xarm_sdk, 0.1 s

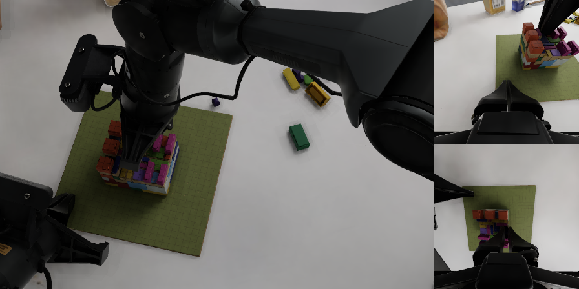R 320 14 58, 0 17 -99, 88 -47 -8, 6. L 271 132 13, 62 -40 -68, -54 -84 0, 0. Camera 8 -3 688, 39 -9 -92, -27 -96 -2
right.set_servo_cartesian([319.5, 14.2, 57.6, -175.3, -8.7, 61.1])
right.set_gripper_position(53)
left.set_servo_cartesian([271.2, 132.4, 13.3, -180.0, -47.3, -32.5])
left.set_gripper_position(0)

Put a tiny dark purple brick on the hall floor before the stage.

right.set_servo_cartesian([320.2, 13.6, 58.2, -175.2, -8.7, 61.1])
right.set_gripper_position(171)
left.set_servo_cartesian([267.4, 134.4, 9.4, -180.2, -45.5, -32.2])
